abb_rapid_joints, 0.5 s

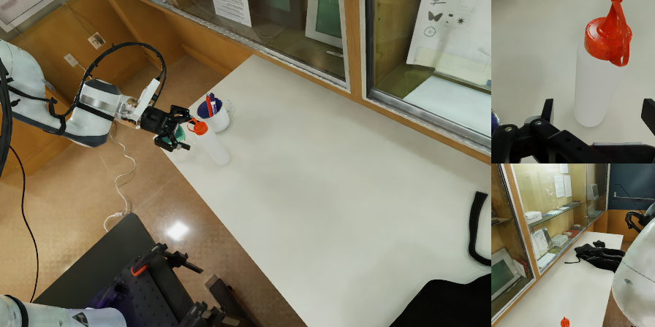R joints 47 45 1 -104 -58 112 -32, 498 290 122, 44 -68 -58, -85 -52 -2, 88. Camera 388 -391 714, 18 61 -78, 70 -63 -33
MoveAbsJ [47.3,44.5,1.3,-104.3,-58.0,112.1,-32.5], vmax, fine, tool0;
g_MoveTo 87.8;

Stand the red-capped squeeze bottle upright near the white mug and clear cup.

MoveAbsJ [50.0,38.7,4.1,-102.1,-52.3,102.3,-37.2], vmax, fine, tool0;
g_MoveTo 87.7;
